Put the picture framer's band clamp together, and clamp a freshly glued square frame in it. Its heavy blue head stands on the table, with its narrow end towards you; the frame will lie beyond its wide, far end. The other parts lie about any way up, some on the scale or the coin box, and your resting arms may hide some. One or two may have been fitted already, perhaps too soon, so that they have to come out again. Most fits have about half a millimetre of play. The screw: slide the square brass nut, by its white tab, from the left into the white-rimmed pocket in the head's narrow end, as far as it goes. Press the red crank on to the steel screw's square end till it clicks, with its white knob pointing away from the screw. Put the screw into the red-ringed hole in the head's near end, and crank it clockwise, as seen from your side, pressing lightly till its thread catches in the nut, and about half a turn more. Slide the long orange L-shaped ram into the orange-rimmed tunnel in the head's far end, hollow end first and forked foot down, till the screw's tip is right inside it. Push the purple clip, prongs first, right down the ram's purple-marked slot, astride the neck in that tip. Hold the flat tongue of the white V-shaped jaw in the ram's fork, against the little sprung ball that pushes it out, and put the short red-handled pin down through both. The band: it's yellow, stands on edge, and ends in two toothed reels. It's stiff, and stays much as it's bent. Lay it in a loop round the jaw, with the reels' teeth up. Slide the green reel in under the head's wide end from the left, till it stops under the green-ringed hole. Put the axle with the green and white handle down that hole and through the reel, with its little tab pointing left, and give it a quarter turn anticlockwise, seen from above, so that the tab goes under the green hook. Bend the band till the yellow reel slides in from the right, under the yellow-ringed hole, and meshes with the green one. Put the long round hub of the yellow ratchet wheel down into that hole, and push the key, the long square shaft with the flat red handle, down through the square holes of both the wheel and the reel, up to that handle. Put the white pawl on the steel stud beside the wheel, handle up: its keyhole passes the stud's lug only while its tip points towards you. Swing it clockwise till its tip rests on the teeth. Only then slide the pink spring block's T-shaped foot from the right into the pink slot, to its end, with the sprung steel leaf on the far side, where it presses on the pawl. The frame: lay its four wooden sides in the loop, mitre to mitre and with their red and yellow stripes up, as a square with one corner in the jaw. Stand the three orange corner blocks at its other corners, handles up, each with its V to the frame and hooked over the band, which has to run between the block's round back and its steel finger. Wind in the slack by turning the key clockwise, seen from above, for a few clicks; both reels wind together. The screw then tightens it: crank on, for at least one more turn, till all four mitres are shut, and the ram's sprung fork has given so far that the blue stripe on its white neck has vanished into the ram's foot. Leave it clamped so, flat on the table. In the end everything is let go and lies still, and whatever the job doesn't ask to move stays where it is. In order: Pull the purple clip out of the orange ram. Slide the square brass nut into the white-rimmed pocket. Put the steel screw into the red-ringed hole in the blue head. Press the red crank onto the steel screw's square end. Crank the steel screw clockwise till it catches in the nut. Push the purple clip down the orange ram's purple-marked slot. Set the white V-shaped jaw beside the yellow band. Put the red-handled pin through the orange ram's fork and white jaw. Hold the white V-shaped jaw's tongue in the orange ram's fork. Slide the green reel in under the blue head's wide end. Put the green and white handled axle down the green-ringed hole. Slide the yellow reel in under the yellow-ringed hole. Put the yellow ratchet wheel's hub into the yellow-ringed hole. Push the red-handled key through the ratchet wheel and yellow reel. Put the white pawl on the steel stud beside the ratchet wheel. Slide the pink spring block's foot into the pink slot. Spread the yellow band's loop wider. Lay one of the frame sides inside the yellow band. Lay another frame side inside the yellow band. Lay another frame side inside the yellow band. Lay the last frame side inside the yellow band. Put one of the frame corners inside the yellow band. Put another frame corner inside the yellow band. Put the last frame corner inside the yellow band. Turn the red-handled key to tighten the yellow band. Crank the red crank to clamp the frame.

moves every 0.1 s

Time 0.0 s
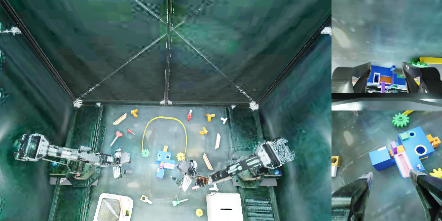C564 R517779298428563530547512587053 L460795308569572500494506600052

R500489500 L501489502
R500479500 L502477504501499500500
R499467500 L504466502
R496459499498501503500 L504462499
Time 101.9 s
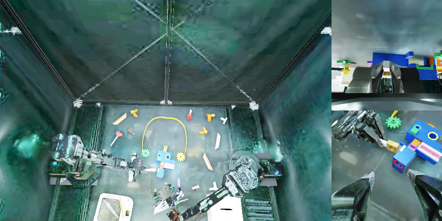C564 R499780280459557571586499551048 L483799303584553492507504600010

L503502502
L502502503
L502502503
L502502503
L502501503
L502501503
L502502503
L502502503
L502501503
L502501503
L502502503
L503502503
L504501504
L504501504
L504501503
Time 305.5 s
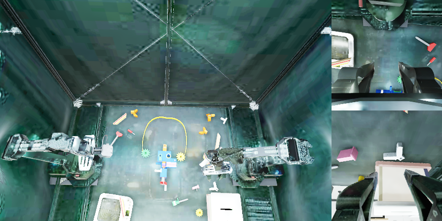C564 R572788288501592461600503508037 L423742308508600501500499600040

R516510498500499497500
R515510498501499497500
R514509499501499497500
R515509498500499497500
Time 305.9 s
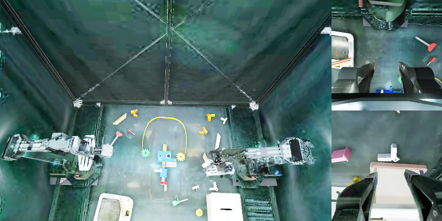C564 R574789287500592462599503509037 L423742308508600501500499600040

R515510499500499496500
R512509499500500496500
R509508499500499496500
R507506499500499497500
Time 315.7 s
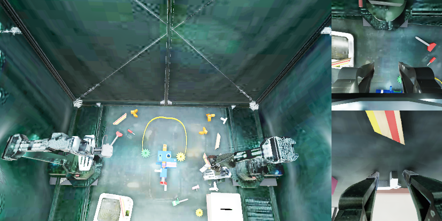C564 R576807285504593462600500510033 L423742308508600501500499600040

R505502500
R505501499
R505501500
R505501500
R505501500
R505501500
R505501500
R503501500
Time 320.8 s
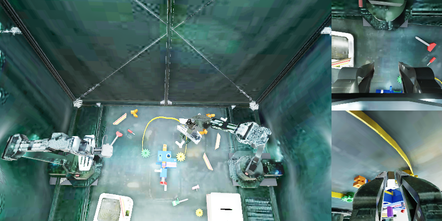C564 R533797343477592470576498435011 L423742308508600501500499600040

R490497522501507502490
R491499516501505502490
R492501512501504503490
R493501512502503503490
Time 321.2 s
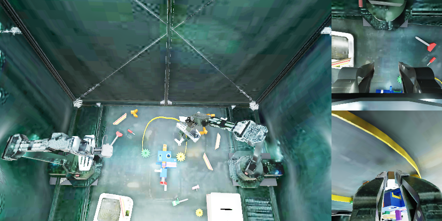C564 R532800347475592471572498431011 L423742308508600501500499600040

R493501511502503503490
R494501511502502502490
R494501510501502502490
R494500511502502503490
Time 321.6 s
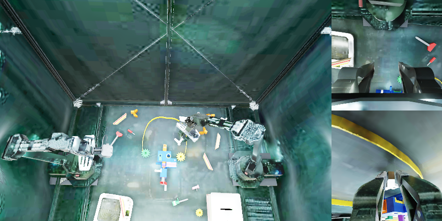C564 R532803348475592471571497430011 L423742308508600501500499600040

R494498511502502503490
R494496509502502503490
R494494507
R494493507
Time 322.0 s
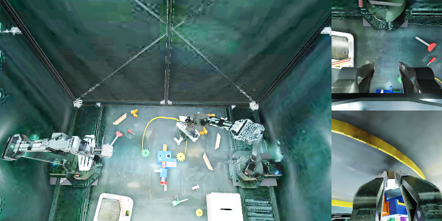C564 R531803349474592472570498429011 L423742308508600501500499600040

R495493506
R495493506
R495493506
R495493506
R495493506
R496493506
R496494504
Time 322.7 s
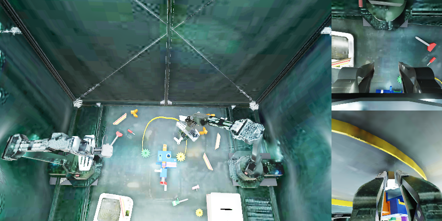C564 R531803350473592472570499429011 L423742308508600501500499600040

R496494503
R496494503
R496494503
R496494503
R496494503
R497495502
R498496502
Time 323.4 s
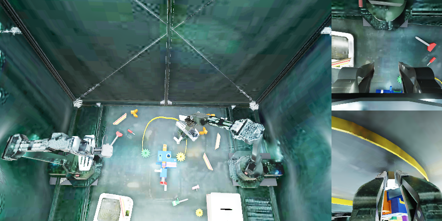C564 R530803351473592473570500429011 L423742308508600501500499600040

R498496502
R499498501
R500498501
hold
R500498501
R500498501
R500498501
R500503501
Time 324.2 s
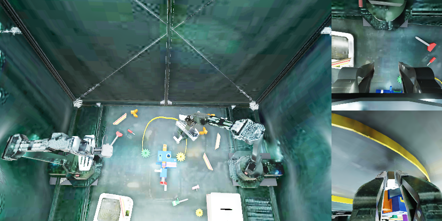C564 R530802351472592473570500428011 L423742308508600501500499600040

R500507500
R500510499
R502510498
R503513497
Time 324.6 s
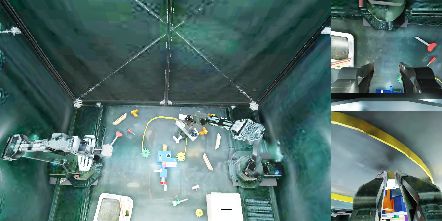C564 R529802352470592475570503428011 L423742308508600501500499600040

R504515496498500498490
R504517496498500497490
R505517496498500497490
R505514495498499498490
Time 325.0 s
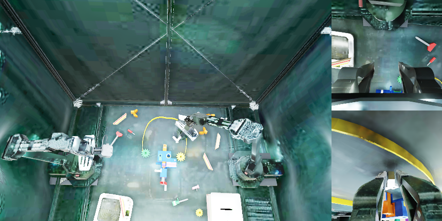C564 R529804352471592475569503428011 L423742308508600501500499600040

R505511495498499498490
R505510495498500498490
R505510495498500497490
R505509496498500497490
R506510495498500497490
R505509495498500498490
R504509495498500498490
R505509495498500497490
R505509495498500497490
R505509495498500498490
R504509496498500498490
R505509495498500497490
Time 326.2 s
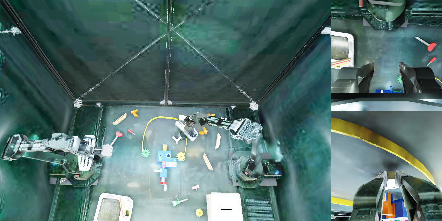C564 R529805352470592475570503428011 L423742308508600501500499600040

R505509495498500497523
R505509495498499497523
R504509496498500498517
R504509496498500498500
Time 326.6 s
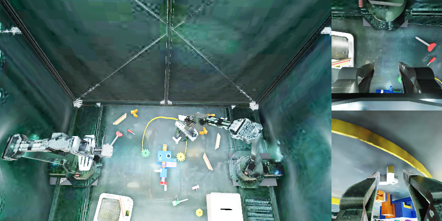C564 R529805352470592475570503429032 L423742308508600501500499600040

R504508496
R505508496
R505508496
R505508496
R505508496
R505508496
R504507496
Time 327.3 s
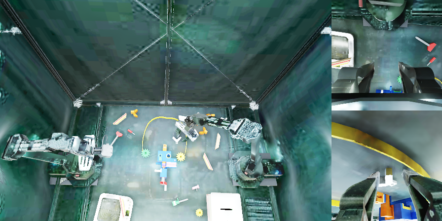C564 R530806351471592474570501428032 L423742308508600501500499600040

R502505498
R501503499
R501502499
R501502499
R501502499
R501502499
R501502499
R501502499
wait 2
R502489500
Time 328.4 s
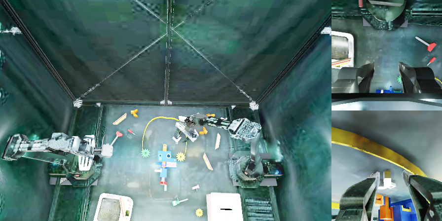C564 R530807351472592473570500428032 L423742308508600501500499600040

R503477502
R506472507503499500500 L512505508502502501500
R506470512506498501500 L525510514504505502500
R504477512506499501500 L524510515504504503500
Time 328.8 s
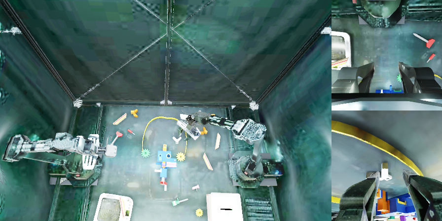C564 R533801352474593475571501430032 L427744310506600503504497600040

R505484515509498501506 L524512518504504503500
R508488519512497501506 L527514521504505503500
R510490521514496501500 L530516525505505503500
R509493515510497501500 L521510518503504502500
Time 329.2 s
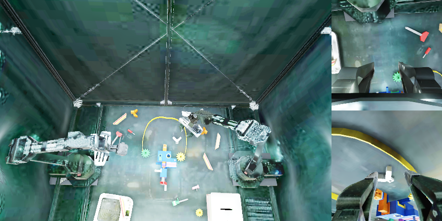C564 R535799357474595483573508433037 L435749316502600507511493599040

R508494515510496501500 L519511519503504502500
R508495517512495501500 L520514524503506502500
R509494521514494501500 L524518529504506503500
R506494515511496501500 L517511521503504502500
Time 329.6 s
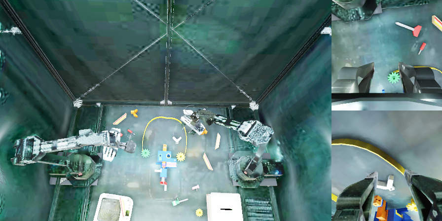C564 R539798363475597495577517439037 L442756324497599510520491598040

R505494515511496500500 L515512521503504502500
R505495517512494500500 L515515525502506503500
R506494520514493501500 L517520531503507504500
R504494515510495501500 L512512523502504502500
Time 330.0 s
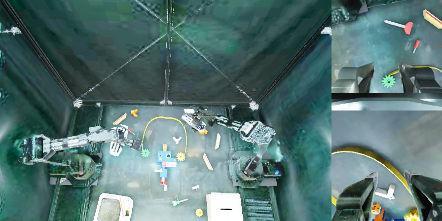C564 R541798368475597506581524446037 L447762332492599513528490596040

R503493516510495501505 L511513523502505502500
R502493517512494501505 L511516526502507502500
R502493520514493501500 L511521532502507504500
R501493515510495501500 L508514524501504502500
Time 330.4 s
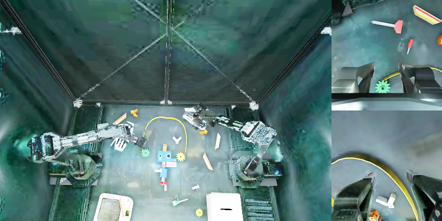C564 R542798373475596515584529454041 L450769339488598514536491593040

R501493515510494501500 L506515524501505502500
R500493516512493501500 L506518526501507503500
R500492519514492501500 L505522531501507504500
R499492514510494501500 L504514523501504502500
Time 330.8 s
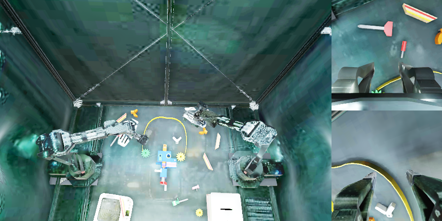C564 R543797378473593525587534465041 L452778348483597515544494589040

R498491514510494501500 L502515523500505502500
R497490515511493501500 L501519525500507503500
R496490517513491501500 L500524531500508504500
R498491513510493501500 L500515522500505502500
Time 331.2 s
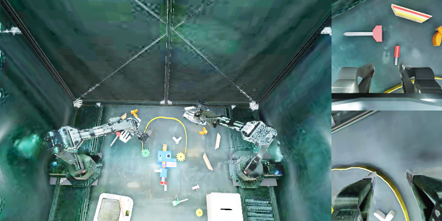C564 R542796383471590533590538476041 L452786356479597515552498585040

R496490515512492501500 L499515522499505501500
R493488519515489501500 L498519524499507502500
R493489515512491501500 L498513519500505501500
R493490514512490501505 L499503511
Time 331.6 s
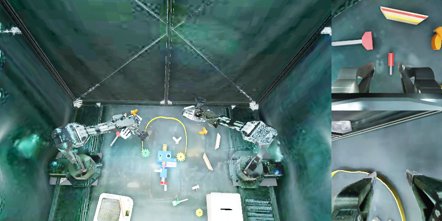C564 R540794388467585541591540491042 L451793362477596515558502582040

R490490516514487501505 L501496504
R486489517517485501500 L501495502
R484490516517484501500 L501495502
R482491513516484501500 L502494503
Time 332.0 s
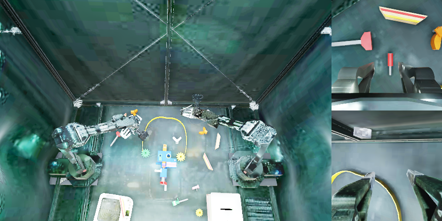C564 R536790393458576550590540514046 L451793362477596515558502581040

R480491511516483501500 L501495502
R478490510515483502500 L501495502
R477489509515482502500 L501495502
R474488507515482503500 L501494502
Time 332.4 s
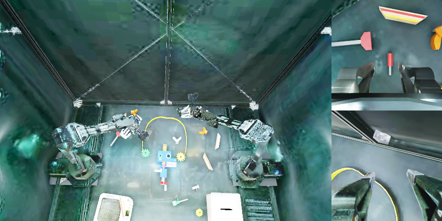C564 R531789395449568552586537536046 L451793362477596515558502581040

R473488505515482504500 L501494502
R471488502514482505505 L501494502
R471489501513482504505 L501494502
R470489498513481504500 L501494502
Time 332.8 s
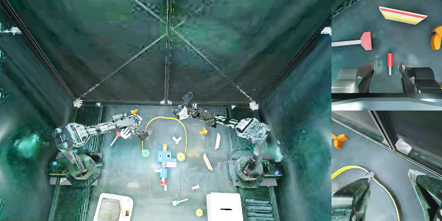C564 R522787395436558550574531560050 L451793362477596515558502581040

R470490496513481504500 L501494502
R470490493513480504500 L501494502
R470491490512480505500 L501495502
R469493487511479505500 L500495502
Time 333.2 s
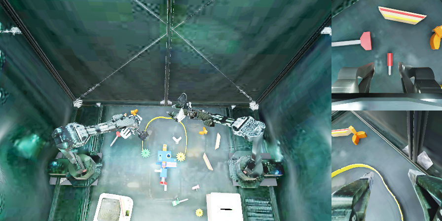C564 R514786393424550541557523579050 L451793363477596515558501581040

R470494485511479505500 L500496502
R471496483510479505500 L501496501
R471496481509479505500 L501496501
R471498479509478505500 L501496501
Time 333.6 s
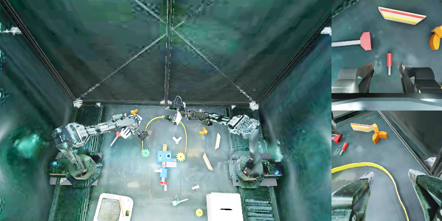C564 R504786388413542525533514593050 L451793363477596515558501581040

R471499477509477505500 L500497501
R472501474508477504500 L500497501
R473502474507478504500 L500497501
R480499479505484504500 L500497501
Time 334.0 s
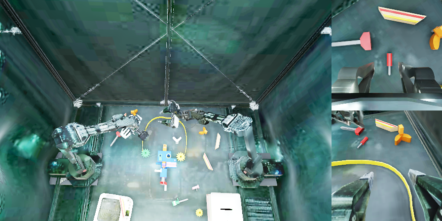C564 R497789380408538506509507599050 L451793363477596515558501581040

R483499482504487504500 L500497501
R484499484503487503500 L500497501
R484500484503487503500 L500497501
R485499485503489503500 L500497501
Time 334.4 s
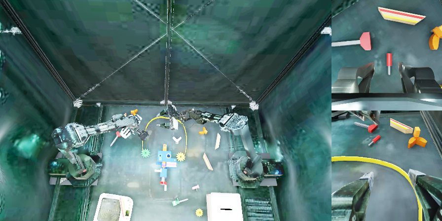C564 R494791376407536494495503600050 L451792363478596515558501581040

R488496489502493502500
R489496490501494502500
R490495491502494502500
R490497490501494502500
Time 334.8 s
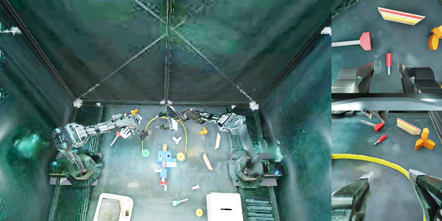C564 R492793374407536489489501599050 L451792363478596515558500581040

R489497489501493503500
R489497489501493503500
R490496491501494502500
R492494493501496502500
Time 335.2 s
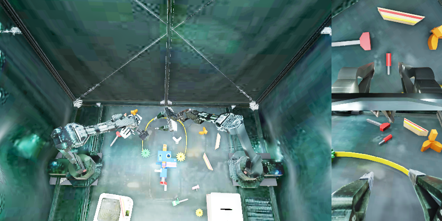C564 R491794372408535484483500599050 L451792363478596516558500581040

R493493495
R494493496
R494492496
R494493496
R494493496
R494493496
R494493496
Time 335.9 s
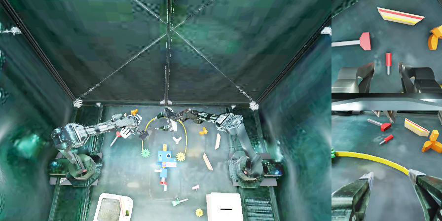C564 R491794372408535483482500598050 L451792363478596516558500581040

R494493496
R495494496
R497495498
R498496500
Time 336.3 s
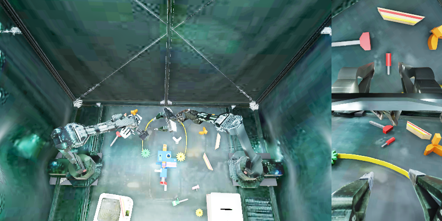C564 R489793371408534482481500598050 L451792363478596516558500581040

R499496501
R500497501
R500497501
R500497501
R500497501
R500497501
R500497501
R500497501
R500497501
R500498501
R500498500
R500498501
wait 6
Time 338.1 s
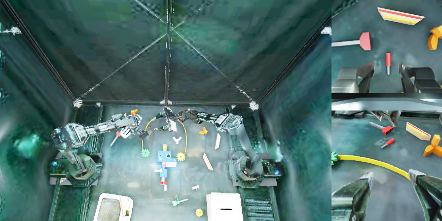C564 R489792371408534482481500598050 L451792363478596516558500581040

hold
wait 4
L499506500
L498513501
L496519501500499501500
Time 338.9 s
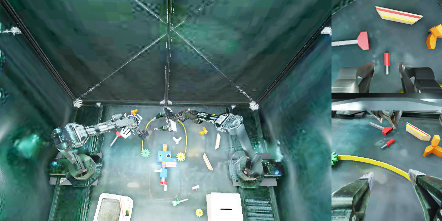C564 R489792371408534482481500598050 L452793364479596516558499581040

L494523501
L493524500499498502494
L493524500498498502494
L493523499
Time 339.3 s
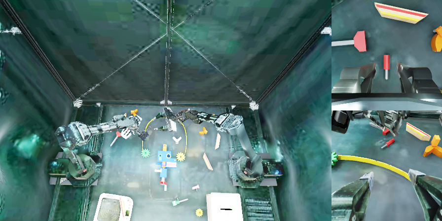C564 R489792371408534482481500598050 L451799365479596516557499582035

L493521499
L494518498
L495513498
L495512498
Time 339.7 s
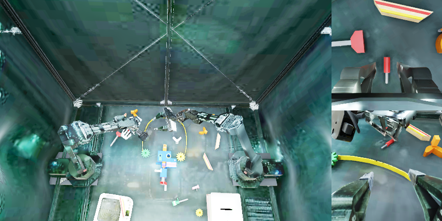C564 R489792371408534482481500598050 L451803365479596516557499582035

L495513498
L495514498
L495514497
L495513497
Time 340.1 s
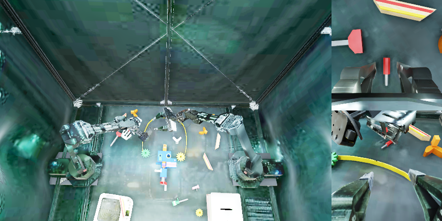C564 R489792371408534482481500598050 L451806365479596516557499582035

L495509497
L495507497
L495506497
L495506497
L495506497
L495506497
L495506497
L495506497
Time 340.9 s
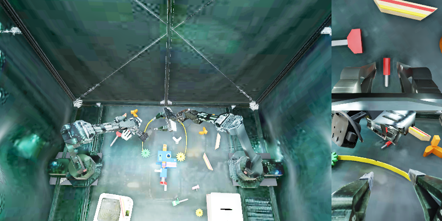C564 R489792371408534482481500598050 L451806365479596516557499582035

L495506497
L496504498
L497503499
hold
